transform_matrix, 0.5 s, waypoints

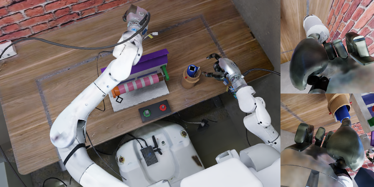R 425 -317 226, 60 59 -54, -73 67 -8, 62, tips 37 -126 244, 38 -202 245, 32 -140 150, 53 -143 142, 67 -149 120. L 662 -69 394, 32 -5 -95, 83 -47 30, 9, tips -3 155 233, -4 176 232, 4 149 142, 22 153 132, 41 163 118. Camera 101 162 1357, 28 -12 -95, -39 -92 0
right matrix: -0.319 -0.733 0.600 0.425 -0.447 0.675 0.587 -0.317 -0.836 -0.081 -0.543 0.226; gripper: 0.062; thumb: 0.037 -0.126 0.244; index: 0.038 -0.202 0.245; middle: 0.032 -0.140 0.150; ring: 0.053 -0.143 0.142; little: 0.067 -0.149 0.120
left matrix: 0.457 0.831 0.319 0.662 0.883 -0.467 -0.049 -0.069 0.108 0.304 -0.947 0.394; gripper: 0.009; thumb: -0.003 0.155 0.233; index: -0.004 0.176 0.232; middle: 0.004 0.149 0.142; ring: 0.022 0.153 0.132; little: 0.041 0.163 0.118

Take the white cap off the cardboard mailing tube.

right matrix: -0.352 -0.872 0.341 0.417 -0.617 0.490 0.615 -0.326 -0.704 0.006 -0.711 0.240; gripper: 0.061
left matrix: 0.419 0.856 0.302 0.670 0.899 -0.438 -0.005 0.049 0.128 0.274 -0.953 0.374; gripper: 0.000; index: -0.004 0.175 0.232
